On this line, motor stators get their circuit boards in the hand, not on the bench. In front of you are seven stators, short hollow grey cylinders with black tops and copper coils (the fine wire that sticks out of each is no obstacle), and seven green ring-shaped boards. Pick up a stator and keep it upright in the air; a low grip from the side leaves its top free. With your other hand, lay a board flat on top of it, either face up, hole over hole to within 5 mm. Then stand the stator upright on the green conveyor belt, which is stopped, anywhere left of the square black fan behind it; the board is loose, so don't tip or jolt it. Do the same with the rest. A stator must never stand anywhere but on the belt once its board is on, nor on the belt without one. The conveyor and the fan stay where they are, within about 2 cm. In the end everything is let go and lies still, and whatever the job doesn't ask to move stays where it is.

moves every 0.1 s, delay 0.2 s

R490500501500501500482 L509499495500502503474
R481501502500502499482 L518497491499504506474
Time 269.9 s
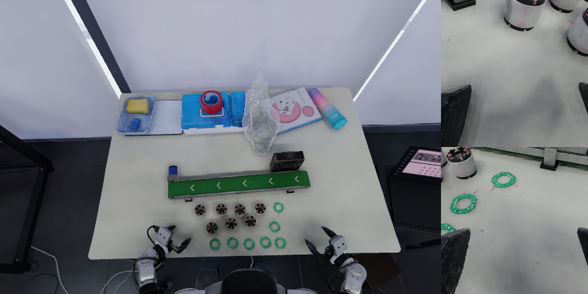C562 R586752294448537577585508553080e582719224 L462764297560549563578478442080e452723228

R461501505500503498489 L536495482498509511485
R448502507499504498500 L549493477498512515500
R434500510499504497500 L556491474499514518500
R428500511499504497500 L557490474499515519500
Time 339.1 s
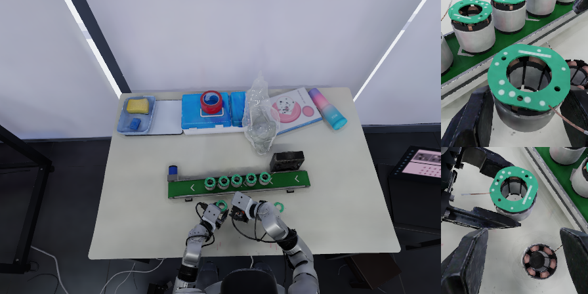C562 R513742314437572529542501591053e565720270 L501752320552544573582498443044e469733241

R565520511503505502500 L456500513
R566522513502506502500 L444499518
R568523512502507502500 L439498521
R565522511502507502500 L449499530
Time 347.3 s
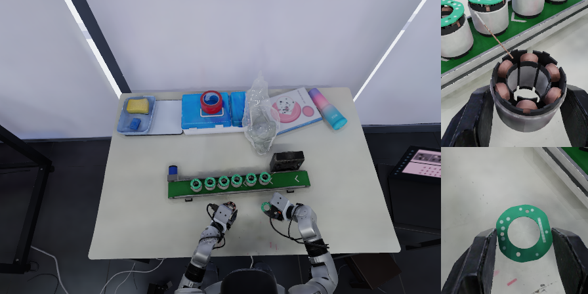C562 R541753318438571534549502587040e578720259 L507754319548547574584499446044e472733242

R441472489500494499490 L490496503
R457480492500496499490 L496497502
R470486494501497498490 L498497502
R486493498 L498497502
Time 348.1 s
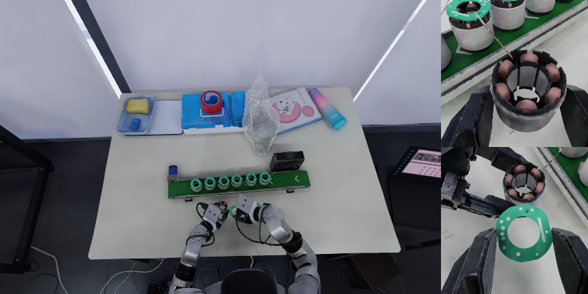C562 R512740311435571526540503592040e566720270 L502753320552545573582497443044e467732242

R499495504
R499496503
R499496502
R500497502
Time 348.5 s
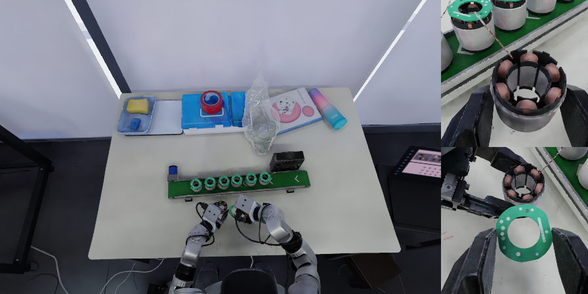C562 R512740312435571526540502592040e566720270 L501753320552545573582497443044e467732242

R500498501
hold
hold
hold
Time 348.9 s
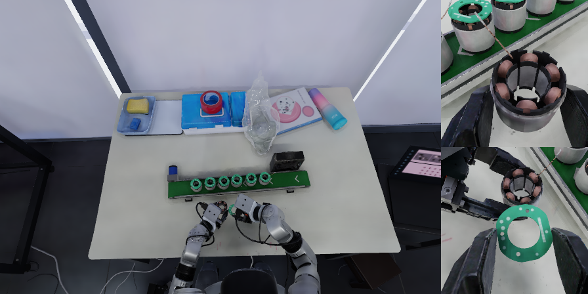C562 R512739312434570528540501592040e565720270 L501752320552544573582498443044e467732242

R491501505
R481502509
R472506513
R470510513
R479516510
R488520506
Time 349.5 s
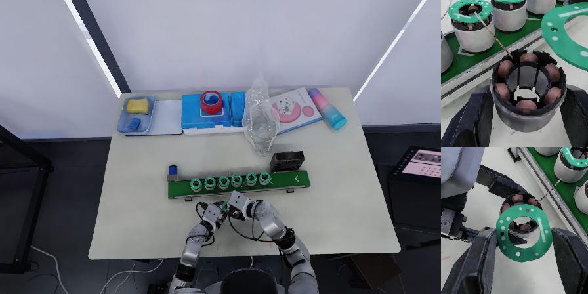C562 R504739315433569528540501592040e560720273 L501752320552544573582498443044e467732242

R496515502
R498509499
R499504498
R500504498
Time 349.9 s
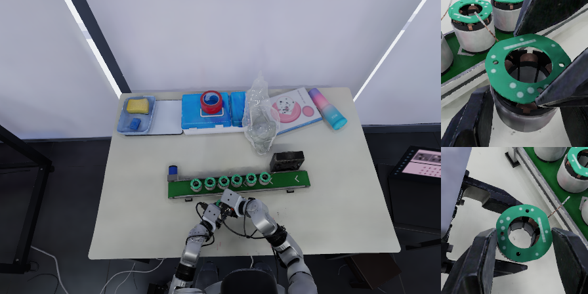C562 R500743318434570529541501591040e555720273 L501752320552544573582498443044e467732242

R500504498
R499504498
R499503498
R500502499
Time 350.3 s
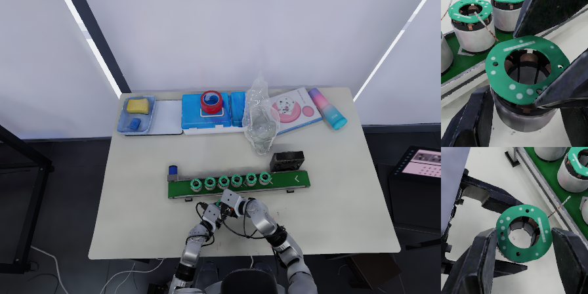C562 R500743318434570528540501592040e555720273 L501752320552544573582498443044e467732242

hold
hold
R500500500500500500515
R500500500500500500515
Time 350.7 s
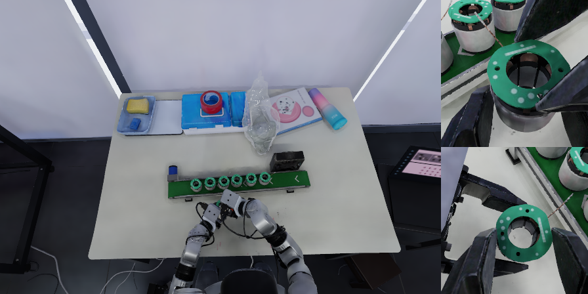C562 R500744318435570528540501592040e555720273 L501752320552544573582498443044e467732242

R506492497500500500511
R512483494
R532483486500501500500
R550488480500503501500
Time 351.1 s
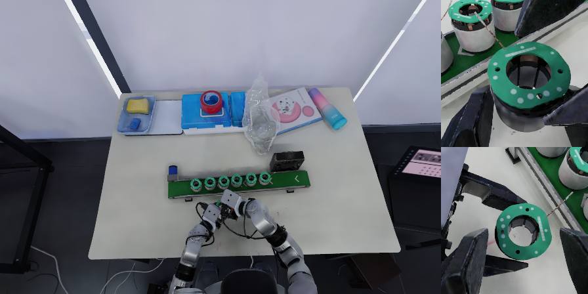C562 R501743317435571528540500592053e557720273 L501752320552544573582498443044e467732242

R564498478501506503500 L491499502
R567503480503508505500 L482499503500499500490
R569505485505510505500 L464499506500497499490
R570504488506511505500 L452501507500495499490
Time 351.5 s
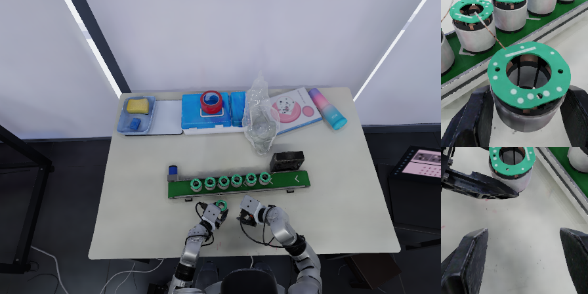C562 R520743311437572530546502589053e570722265 L500752320552544573582498443044e466732242

R567504491507511504500 L439501509499494499490
R565504493507511504500 L433500511500494499490
R552502496506509502500 L428499512500493499490
R541500498504507502500 L427498513500492499490
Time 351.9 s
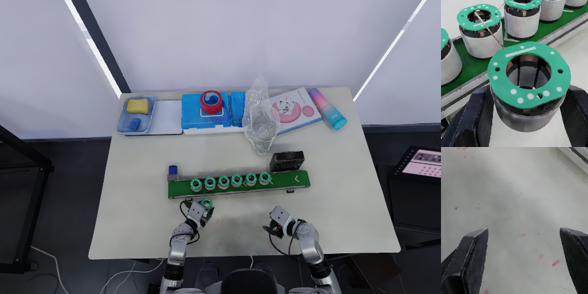C562 R544748305439568540557503582053e581723245 L484752322549544575584498446044e460729242

R523498500503503501500 L441498524500492499490
R513499500 L456499534500492499490
R506498500 L478502539499493498490
R504499499 L490506538498494500490
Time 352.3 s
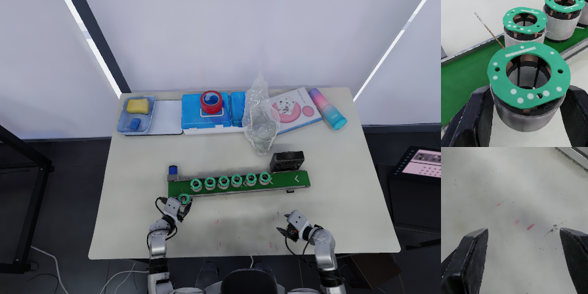C562 R556749304440565546562501578053e583721238 L464751328544543579588498452044e455725247

R504499499 L498514528498495500490
R504499499 L500519520498496501490
R503499499 L497520509498497501490
L496517504
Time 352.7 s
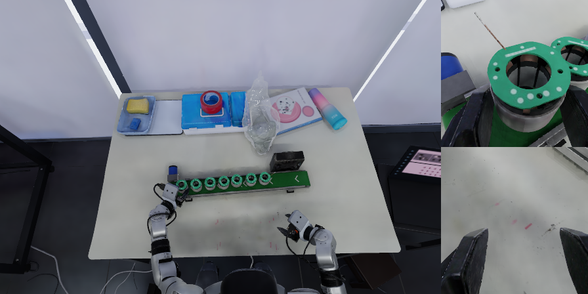C562 R556749304440565547562501578053e584721237 L461752341541543581590497456044e457723259

L496510501
L498504501
L498501501
L498501501
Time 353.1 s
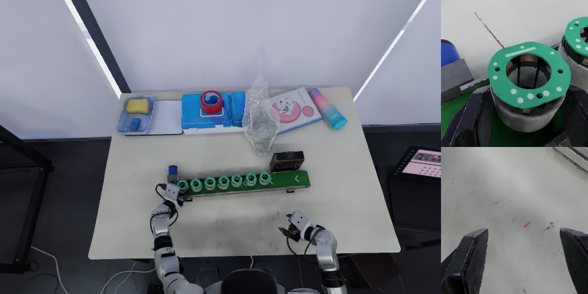C562 R557749304440565547563501578053e584721237 L461757342539544581590498457044e459722263

L498501501
L498501501
L498501500
hold
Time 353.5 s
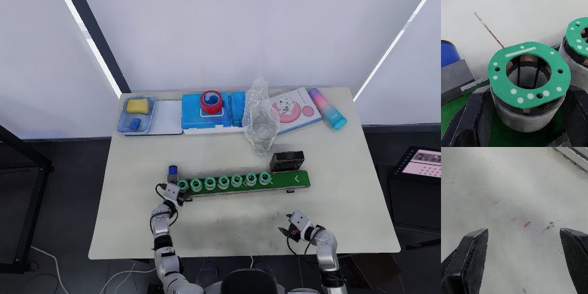C562 R557749304440565547563501578053e584721237 L461757343539543581590498457044e459722263

hold
L499501500499500500514
L499501500499500500510
L494496489500500500506
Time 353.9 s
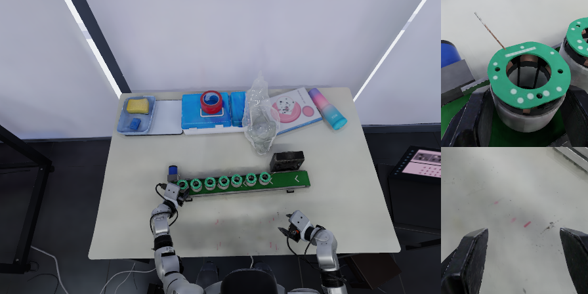C562 R557749304440565547562501578053e584721237 L461757343539544581590498457045e459722263

L489491479
L482480464
L479474455
L481473459503501498500
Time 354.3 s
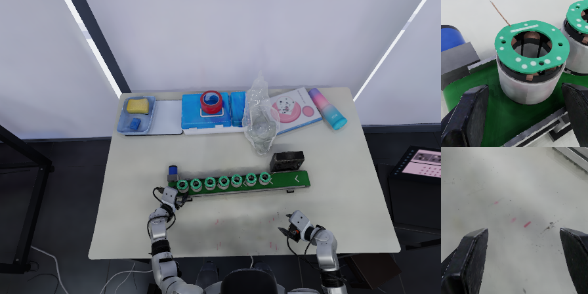C562 R557749304440565547562501578053e584721237 L458757337538546580591498458053e457723257

L487475470503501498500
L493484485503500498500
L496491493
L498496499
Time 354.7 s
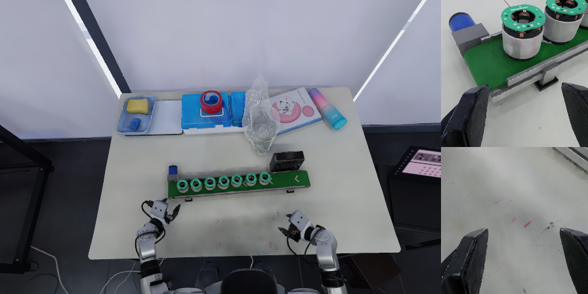C562 R557749304440565547562501578053e584721237 L452751323539545581591497458053e451724243

L498499498
L498499498
L498499498
L498499498
hold
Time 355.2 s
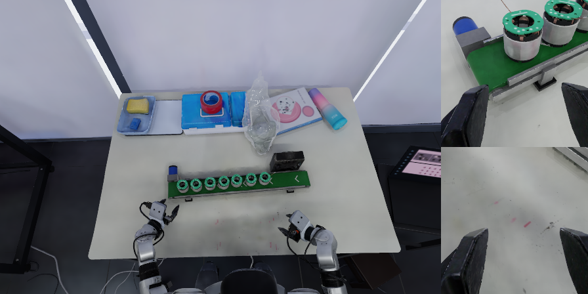C562 R557749304440565547562501578053e584721237 L451750323539544581591497458053e451723242

hold
hold
hold
hold
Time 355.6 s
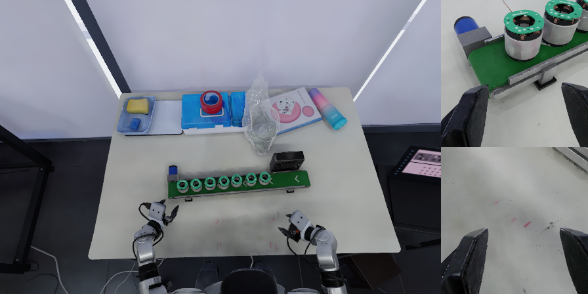C562 R557749304440565547562501578053e584721237 L451749322539543581591497458053e451723241

hold
hold
hold
hold
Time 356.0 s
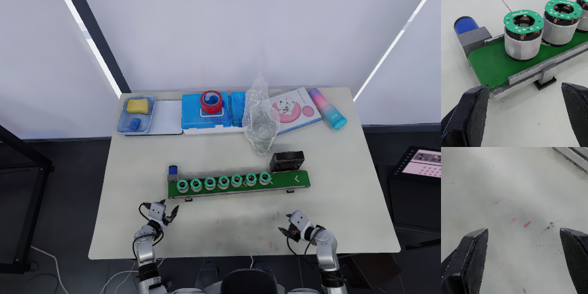C562 R557749304440565547562501578053e584721237 L451749322539543581591497458053e451723241

hold
hold
hold
hold
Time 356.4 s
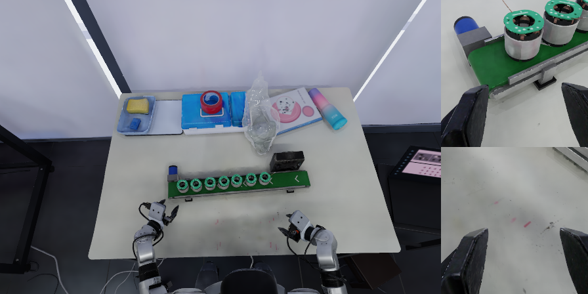C562 R557749304440565547562501578053e584721237 L451749322539543581591497458053e451723241

hold
hold
hold
hold
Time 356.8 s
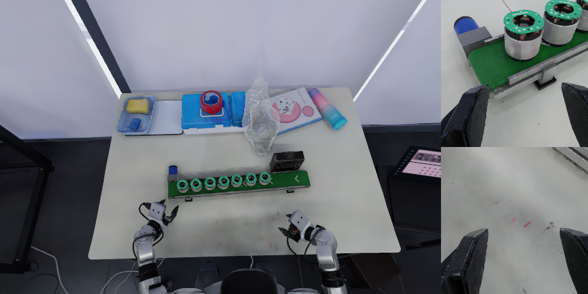C562 R557749304440565547562501578053e584721237 L451749322539543581591497458053e451723241

done
